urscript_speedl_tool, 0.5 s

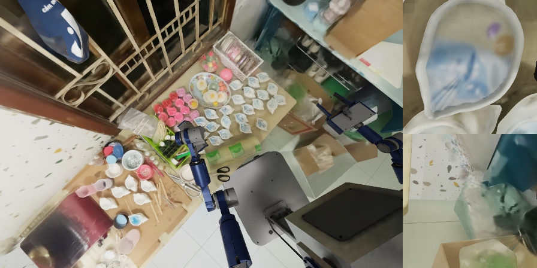R 659 796 295, -41 39 83, 81 -27 53, 86. L -4 868 122, 24 96 17, 61 -1 -79, 76. Camera 913, 0 99 15, 100 0 0

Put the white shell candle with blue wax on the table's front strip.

speedl(in_tool([0.000, 0.000, 0.000, 0.00, 0.00, 0.00]), a=5) # right
rq_move(0) # right
speedl(in_tool([-0.003, -0.001, 0.011, 0.00, 0.00, 0.00]), a=5) # left
rq_move(32) # left
